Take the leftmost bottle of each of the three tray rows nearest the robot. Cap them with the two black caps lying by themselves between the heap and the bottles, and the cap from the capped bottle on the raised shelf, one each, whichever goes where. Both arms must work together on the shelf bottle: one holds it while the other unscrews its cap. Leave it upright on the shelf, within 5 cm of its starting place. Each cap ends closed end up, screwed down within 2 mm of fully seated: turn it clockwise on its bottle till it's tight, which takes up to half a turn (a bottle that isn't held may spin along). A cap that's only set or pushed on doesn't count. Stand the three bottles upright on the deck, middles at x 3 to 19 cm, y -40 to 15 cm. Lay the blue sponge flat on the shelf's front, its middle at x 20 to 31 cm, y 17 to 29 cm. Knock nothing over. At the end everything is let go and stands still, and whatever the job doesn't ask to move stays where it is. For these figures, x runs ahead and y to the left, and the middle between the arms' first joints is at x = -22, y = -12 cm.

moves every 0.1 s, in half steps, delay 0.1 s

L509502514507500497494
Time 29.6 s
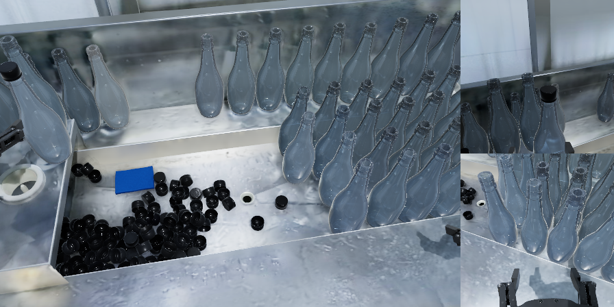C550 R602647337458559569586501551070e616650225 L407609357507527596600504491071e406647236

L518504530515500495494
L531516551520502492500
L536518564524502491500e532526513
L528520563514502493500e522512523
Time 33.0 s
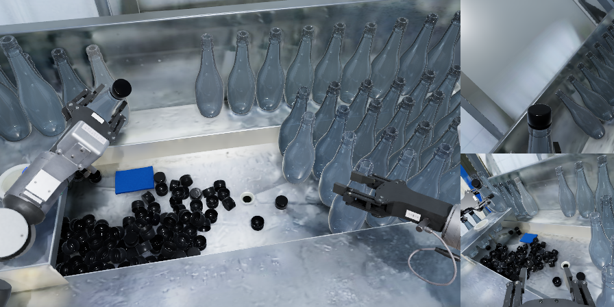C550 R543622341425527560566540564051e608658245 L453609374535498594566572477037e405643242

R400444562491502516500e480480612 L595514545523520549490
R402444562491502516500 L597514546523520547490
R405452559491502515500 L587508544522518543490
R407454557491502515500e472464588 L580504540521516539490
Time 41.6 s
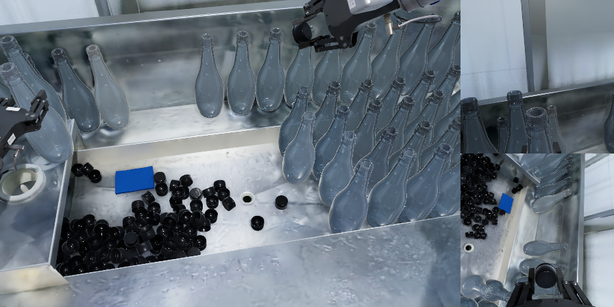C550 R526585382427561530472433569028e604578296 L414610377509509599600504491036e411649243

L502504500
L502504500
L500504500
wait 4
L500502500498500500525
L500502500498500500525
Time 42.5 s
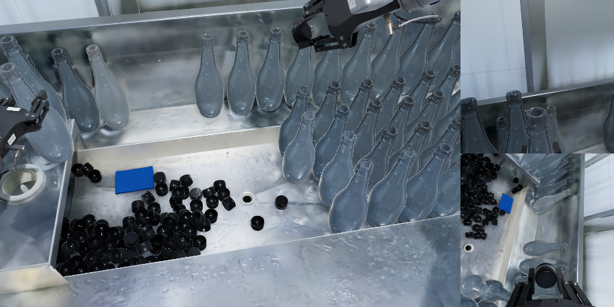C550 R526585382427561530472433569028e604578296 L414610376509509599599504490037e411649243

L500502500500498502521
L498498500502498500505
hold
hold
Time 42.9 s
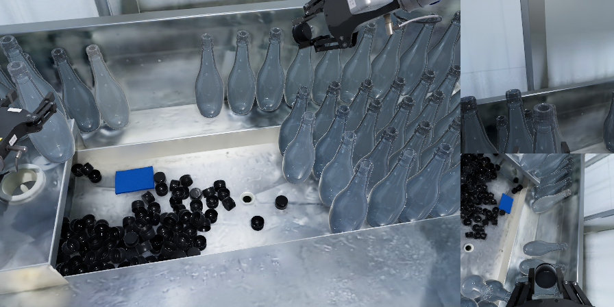C550 R526585382427561530472433569028e604578296 L414611377509509599599504491060e411650243

hold
L500498490
L498496481
L494496458
L492496439
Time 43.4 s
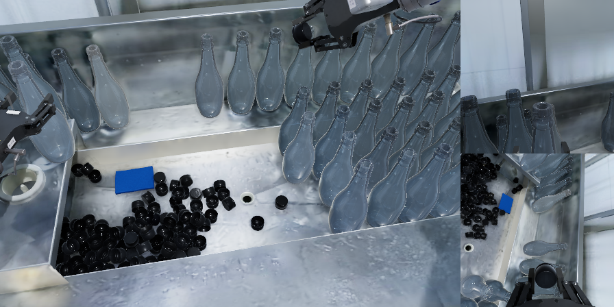C550 R526585382427561530472433569028e604578296 L415610374509509599599503490060e411650241

L505506436493498503500
L520516441487498502500
L552530463479500502500
L573546482471498500500
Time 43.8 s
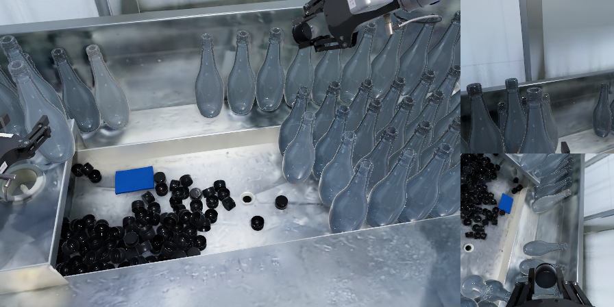C550 R526585382427561530472433569028e604578296 L417613362508517598600504492060e411653235

L594556498469500500500
L602558508467500500500e523494560
L595570515465500499500e486466552
L578584518462498505500
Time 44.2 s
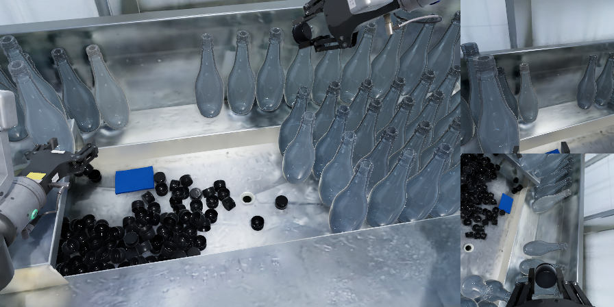C550 R526585382427561530472433569028e604578296 L435626361507539592600500493060e417654244

L561596522460498506500
L558598526463500503500e509472557
L544598527463498503500
L536598525463496503500
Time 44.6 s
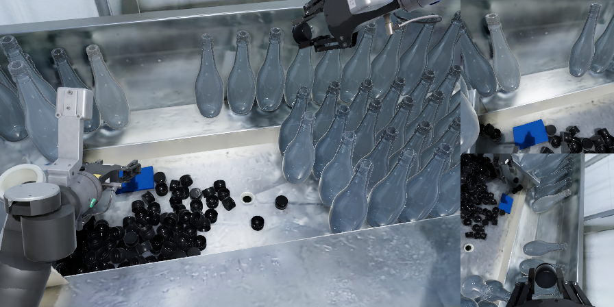C550 R526585382427561530472433569028e604578296 L447646365504564577600500494060e417648254

L526584523467498502500
L513572519471498502500e506466542
L499546514479498502500
L496526509487498502500
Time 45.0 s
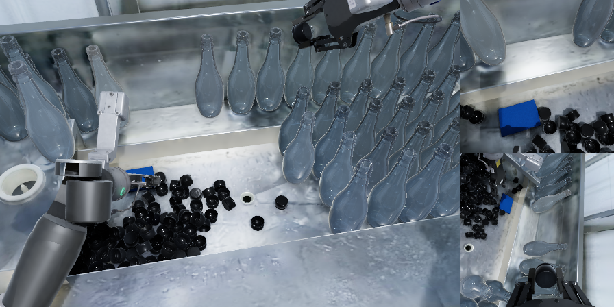C550 R526585382427561530472433569028e604578296 L452663369503580560600499496060e420643263

L497510505e490480510
L500504502e485484503
L492500500
hold
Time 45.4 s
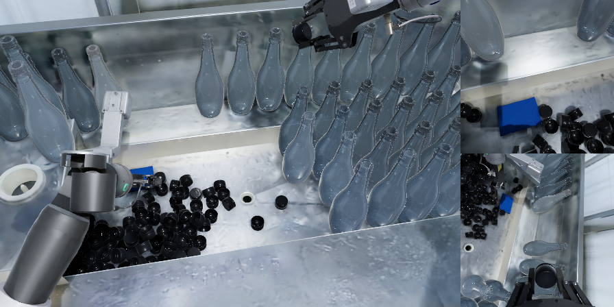C550 R526585382427561530472433569028e604578296 L452665370503582557600499496060e419640265

hold
hold
L489506512500496502460
L481512525499494504460
L469524545497490505460e500466529
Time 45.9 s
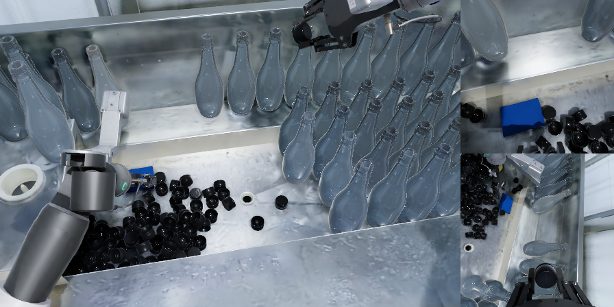C550 R526585382427561530472433569028e604578296 L450666371501582557600501498038e420639266

L459532561495486507478e504452540
L444534568496482511492
L448534569496482509500
L455536564495484507500
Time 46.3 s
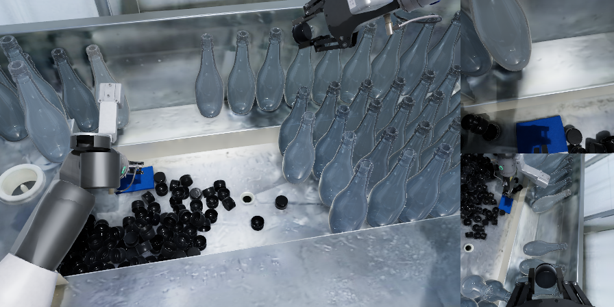C550 R526585382427561530472433569028e604578296 L441673383491583555600506508003e422632273

L455534562495484507500e547442552
L464538546497490505500e537452540
L467538530499494506500
L481538513
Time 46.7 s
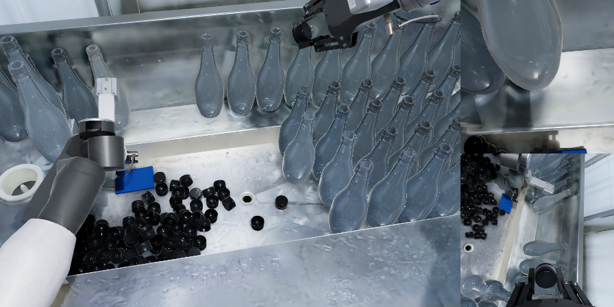C550 R526585382427561530472433569028e604578296 L433681394484584551598509516003e430624282

L493534505
L498522500
L499514494
L497508485
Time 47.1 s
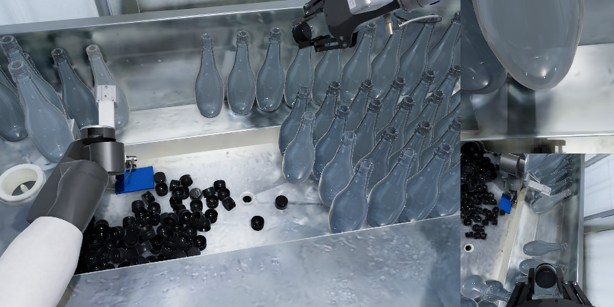C550 R526585382427561530472433569028e604578296 L431686395482584551598510517003e432623283

L494504478
L489504471
L490504469
L488504467
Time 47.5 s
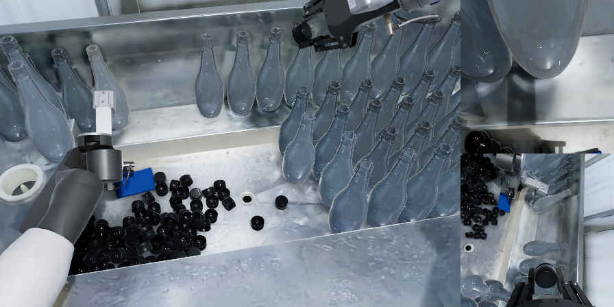C550 R526585382427561530472433569028e604578296 L430687391482584551598510518003e427626279

L490502467e464506477
L492502470e466504477
L489502471
L496498481
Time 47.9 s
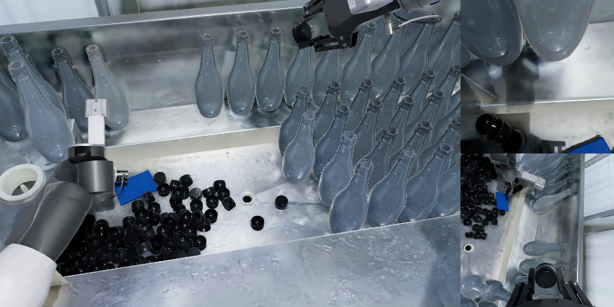C550 R526585382427561530472433569028e604578296 L428687385482584551598510518003e421628275

L498494489
L510478500
L520468504498502498500
L551460508500504492500e507482514
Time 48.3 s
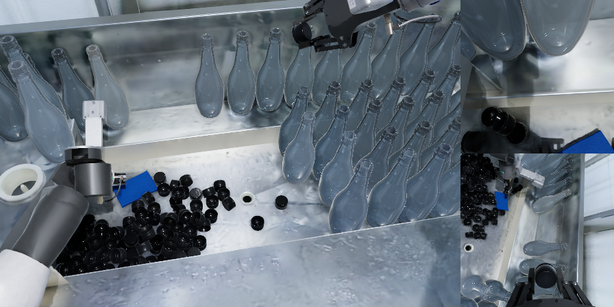C550 R526585382427561530472433569028e604578296 L428684383482585550598510517003e419629273

L574460509502506490500e513484517
L587468511502508492500
L591480514500506490500
L571488512500504492500
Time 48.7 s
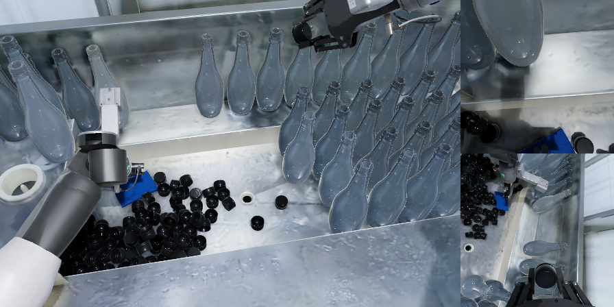C550 R526585382427561530472433569028e604578296 L442678385490586551599504514003e422626276

L547492509501502494500
L522496504
L508498502
hold
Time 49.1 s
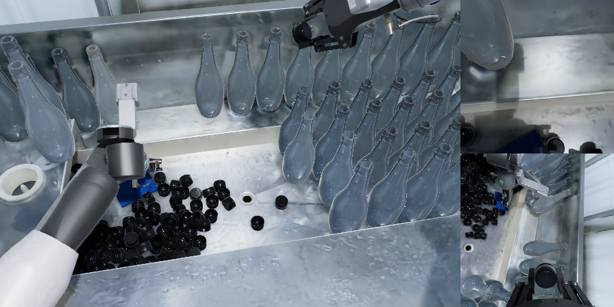C550 R526585382427561530472433569028e604578296 L451677386493586551599500512003e427626279

hold
L506506513500498500500
L511514527498496500500
L518528534496494499500
L517536538498492500500
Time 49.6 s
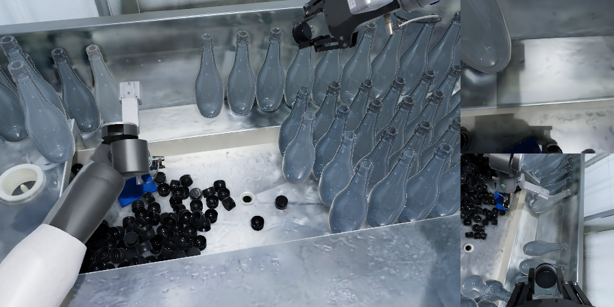C550 R526585382427561530472433569028e604578296 L452679390493586550599500514003e430625281

L509538524
L502536509
L496524499
L497516495
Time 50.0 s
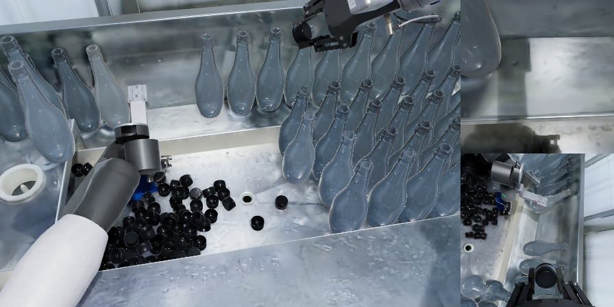C550 R526585382427561530472433569028e604578296 L453686394492586550598499517003e437624284

L487508493
L473504493
L467504493
L466502497
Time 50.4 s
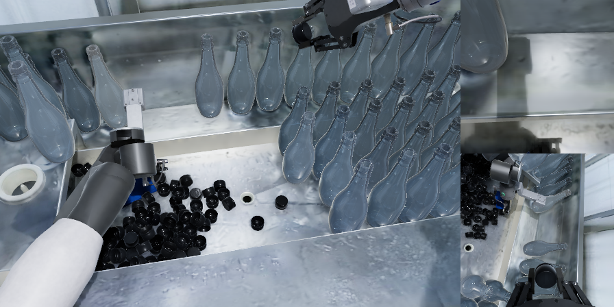C550 R526585382427561530472433569028e604578296 L450687393492586550598499517003e435625283

L464502497
L462502495
L463500493
L467500491e475490493
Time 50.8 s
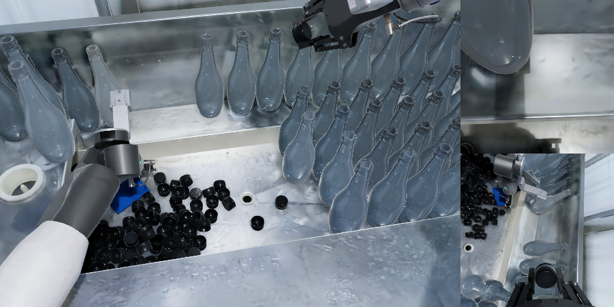C550 R526585382427561530472433569028e604578296 L444687392492586550598499517003e431624282

L473500491e479490494
L476494495
L491480496498504502500
L499466494496508501500
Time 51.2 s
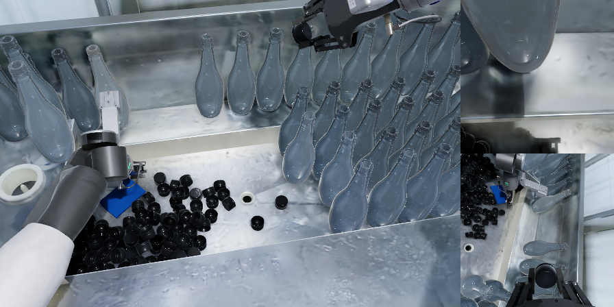C550 R526585382427561530472433569028e604578296 L439686391492587549599500517003e427623280

L501446474493526505500
L499436455488542508500
L492434449486548509500
L494438448486552509500
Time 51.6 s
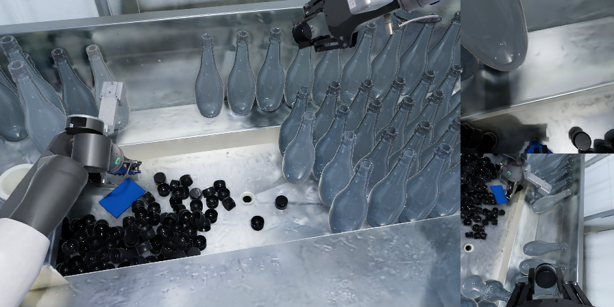C550 R526585382427561530472433569028e604578296 L440677384500590543600503494003e420616279

L493442452486552511500e459382490
L487444455485550515500e481372494
L482452468489538514500
L484464478492528509500
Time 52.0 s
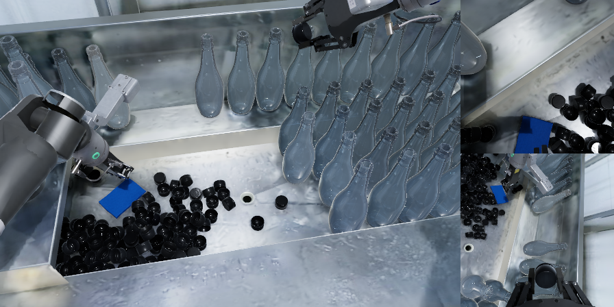C550 R526585382427561530472433569028e604578296 L441666374509595531591505458003e413598277

L490484490495512505500
L492494498
hold
hold
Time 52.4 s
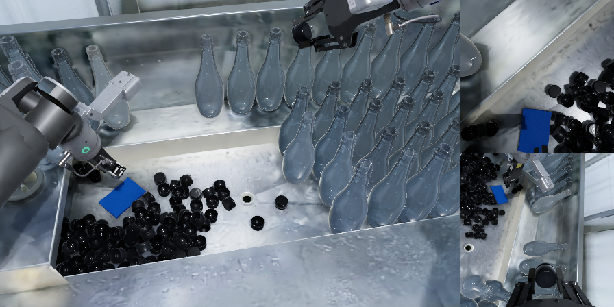C550 R526585382427561530472433569028e604578296 L440663372509596528586506450003e414591276

hold
L496508497498502502540
L493516496493502505540
L485528493486504507540
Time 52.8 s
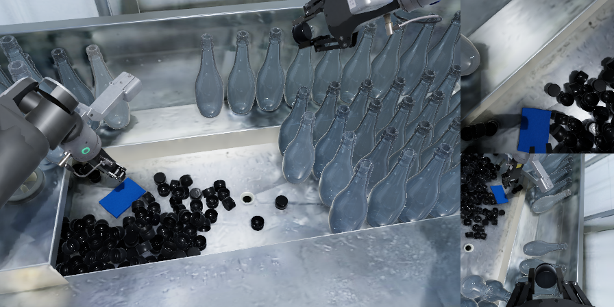C550 R526585382427561530472433569028e604578296 L439664371508596526586506449025e415591277

L484534491482504509536
L477538491482504511524e553486531
L479538492482504511511e559492532
L475536493481504513500
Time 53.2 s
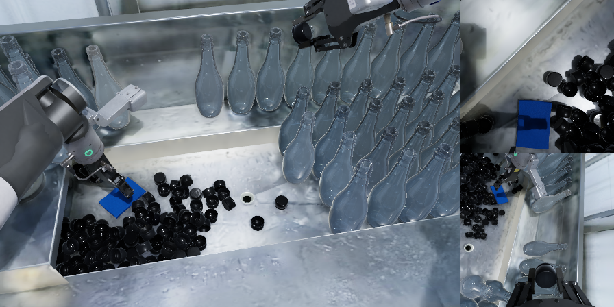C550 R526585382427561530472433569028e604578296 L437671369505599513584503446069e423589282

L477536493484504511500
L483544495488504508500
L488548498493502507500
L494546499
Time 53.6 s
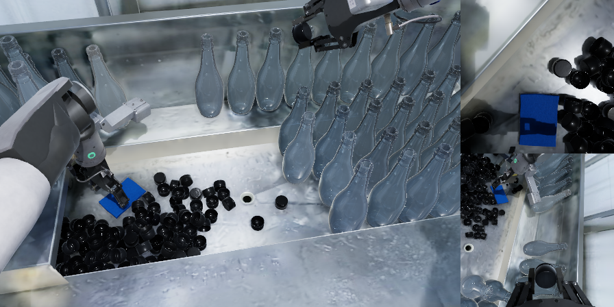C550 R526585382427561530472433569028e604578296 L433679368499600503582503443070e433593287

L500542500
L498534500
L500526498
L500518498
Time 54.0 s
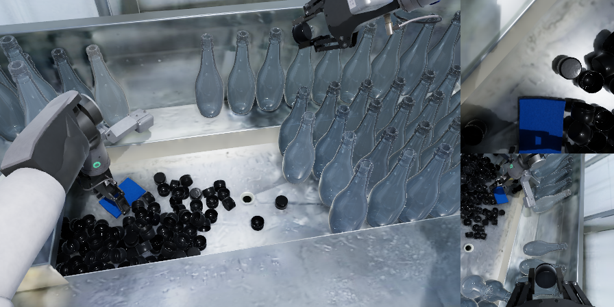C550 R526585382427561530472433569028e604578296 L432686368497600502582503443070e436598288

L502512500
L502506500
L502502498
hold
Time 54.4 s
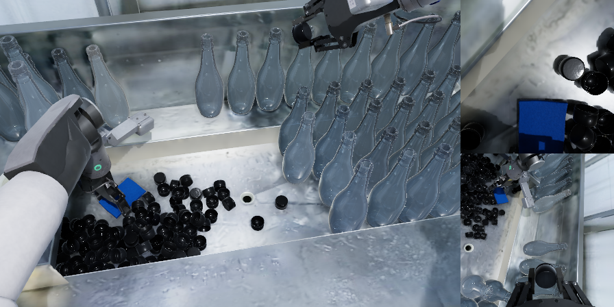C550 R526585382427561530472433569028e604578296 L432688368497600502582503443070e436600289

hold
hold
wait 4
L502500500500500500460
L500500500500500500460
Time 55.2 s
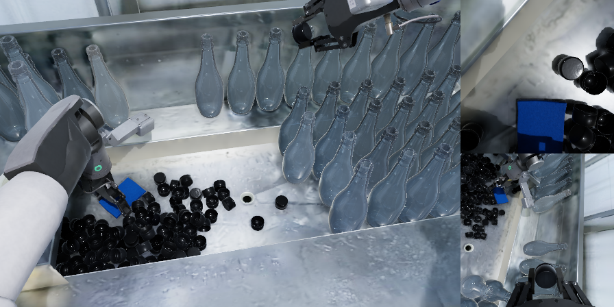C550 R526585382427561530472433569028e604578296 L433688368497600502582503443067e436600289

L500502500500500500460
L500502500500500500460
L500502500498500500460
L500492500
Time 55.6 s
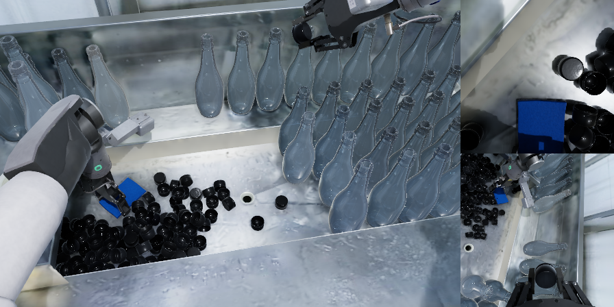C550 R526585382427561530472433569028e604578296 L433688368498600502582503443062e436599289

L500482500
L504456499502500500490
L505434497504500501490
L518406493510502500490
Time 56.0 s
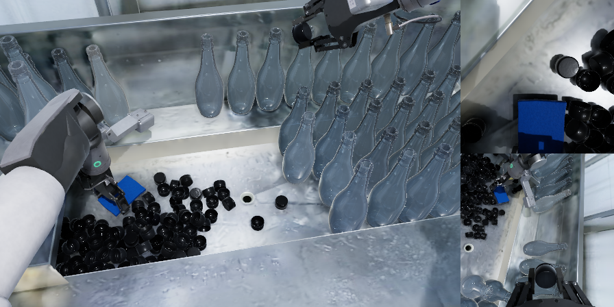C550 R526585382427561530472433569028e604578296 L433683367497600502582504443062e434595287

L528392491514504501490
L534378482514512501490
L531372478514520501490
L516374471510528502490
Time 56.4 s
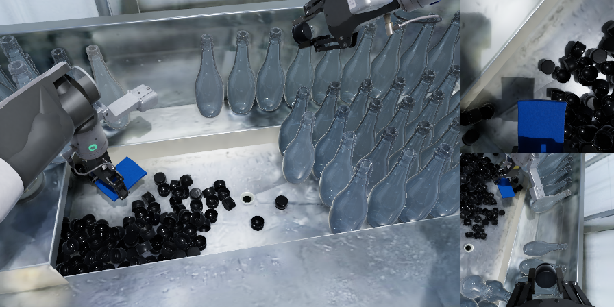C550 R526585382427561530472433569028e604578296 L438662364495599510579510439062e425580280

L503378464507532504490
L472406454503524505490
L450432443501518504490
L422468430498510502490
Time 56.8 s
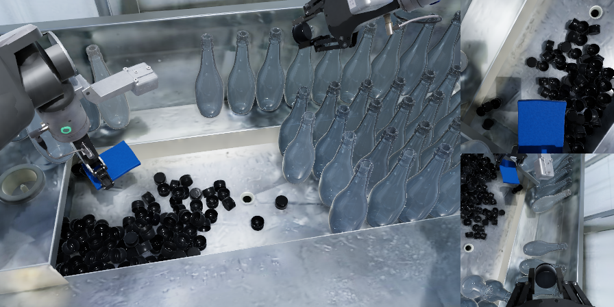C550 R526585382427561530472433569028e604578296 L437641356496599515565514425062e418565268

L408490421
L398502417494500499490
L401504415492502498490
L410510427492502498490e446522432
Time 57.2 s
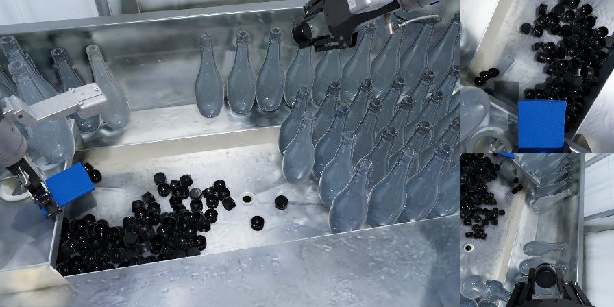C550 R526585382427561530472433569028e604578296 L419639340496599513562512422062e406562254

L423514436493500496490e452532446
L457524459489500494490
L476532477487498495490
L486530489490498500490
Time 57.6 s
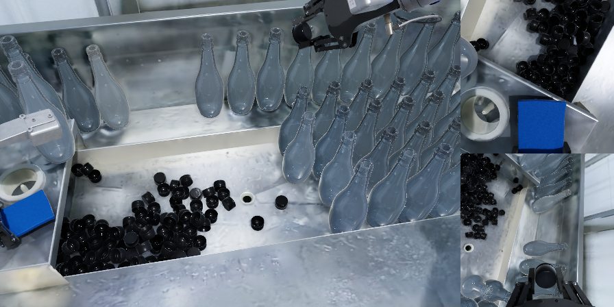C550 R526585382427561530472433569028e604578296 L406643330498600506561506421062e399566245

L493526495492500500490e496518511
L498514498e494518509
L500508498
hold
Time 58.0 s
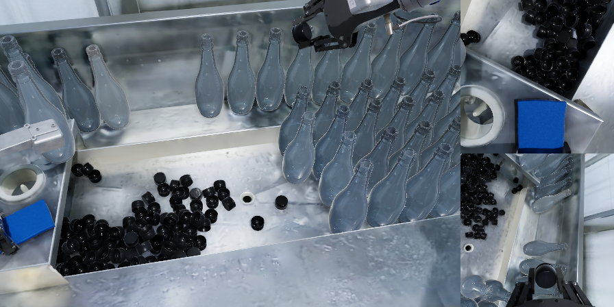C550 R526585382427561530472433569028e604578296 L405647329498600502561503421062e398568247

hold
hold
hold
hold
hold
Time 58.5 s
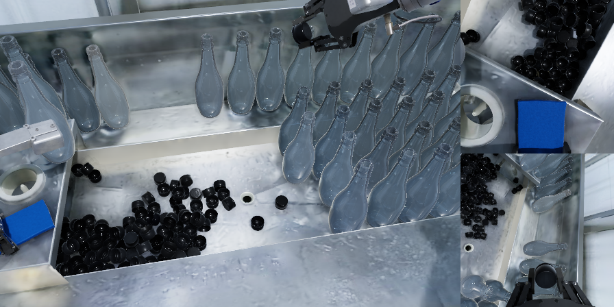C550 R526585382427561530472433569028e604578296 L405647328498600502561503421062e398569247

hold
hold
L500500500500500500514
L500500500500500500509
L500500500500500500508
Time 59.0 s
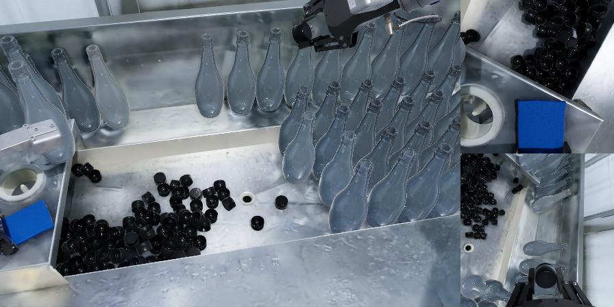C550 R526585382427561530472433569028e604578296 L405647328498600502561503421066e398569247

hold
hold
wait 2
L500490500504500501500
L500480502508500502500
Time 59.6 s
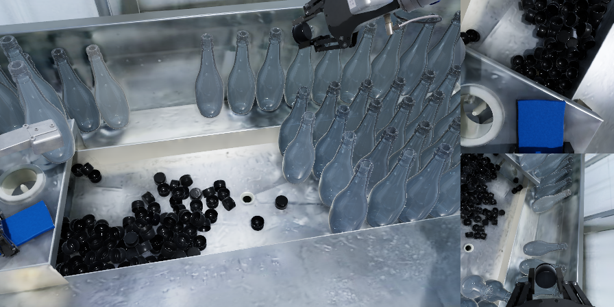C550 R526585382427561530472433569028e604578296 L405647328498600502561503421070e398569246

L511462504514498501500
L521450506516498499500
L553454512515496495500
L580464520514494493500
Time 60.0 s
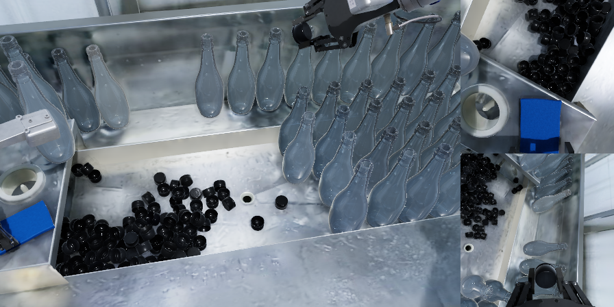C550 R526585382427561530472433569028e604578296 L408640329498599511563510423070e397568243

L606478523508494489500
L620490524505494487500
L624496525505494487500
L626496525505492487500
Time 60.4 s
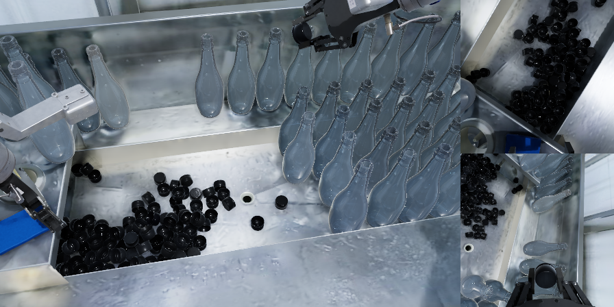C550 R526585382427561530472433569028e604578296 L429635334505598518569509428070e399568247

L626496525503494484500e545462542
L617492525504492489500
L613492527506492489500
L620496522507496485500
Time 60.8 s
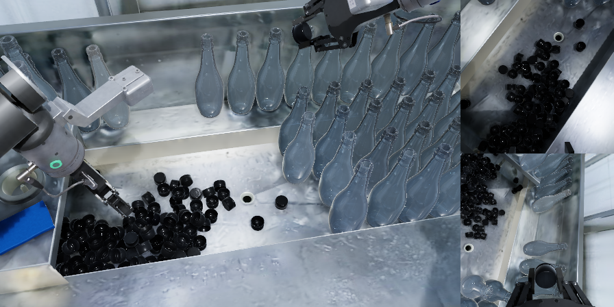C550 R526585382427561530472433569028e604578296 L454634340516596522574503433070e405565255

L622504514514500478500
L624508504522504474500e507494504
L622514492529508467500e489508494
L619516487533510466500
